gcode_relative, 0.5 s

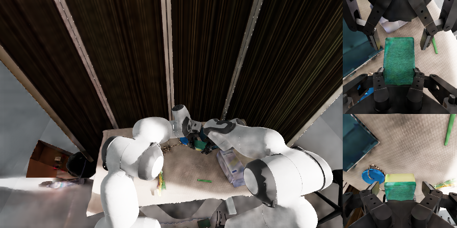R 479 -131 165, 15 46 -88, -94 35 2, 85. L 501 -80 161, -14 -35 -93, -94 35 1, 49. Camera -104 66 1131, 67 0 -74, -2 -100 -2

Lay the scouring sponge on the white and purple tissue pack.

T1 G91 G1 X0.6 Y0.3 Z0.0 A-0.1 B-0.4 C-0.2 S85.0
T2 G91 G1 X0.3 Y0.0 Z0.1 A0.0 B0.0 C0.0 S9.4
